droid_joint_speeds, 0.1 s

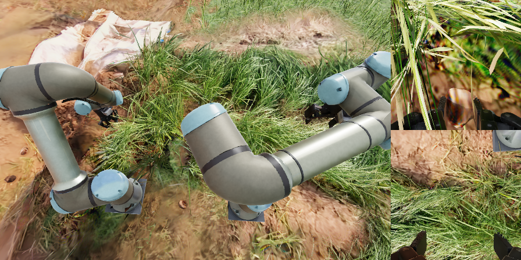R joints 27 -112 112 -91 -90 -57, 270 -517 479, 0 -1 -100, 9 100 -1, 87. L joints 107 -51 112 -133 -103 -42, 431 486 60, -23 -29 -93, -87 49 7, 36. Camera -152 -41 1142, 48 1 -88, 6 -100 1

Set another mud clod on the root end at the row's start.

[0.00, 0.00, 0.00, 0.00, 0.00, 0.00, 0.00, 0.00, 0.01, 0.02, -0.05, -0.01, -0.04, 0.33]
